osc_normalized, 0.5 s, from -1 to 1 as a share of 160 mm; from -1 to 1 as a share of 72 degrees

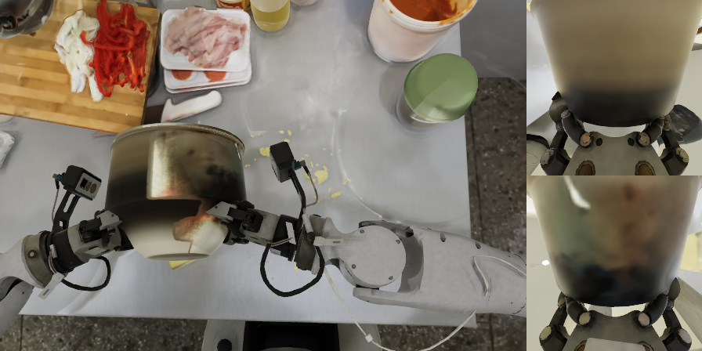R 323 135 270, 27 96 -7, -18 -2 -98, 116. L 318 213 268, 40 -91 -8, 19 -1 98, 114. Camera 299 5 855, 13 7 -99, 1 -100 -7

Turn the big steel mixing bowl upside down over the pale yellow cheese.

[-0.272, 0.090, -0.060, -0.015, 0.152, 0.023, -0.82, -0.293, 0.088, -0.061, -0.011, 0.149, 0.028, -0.81]
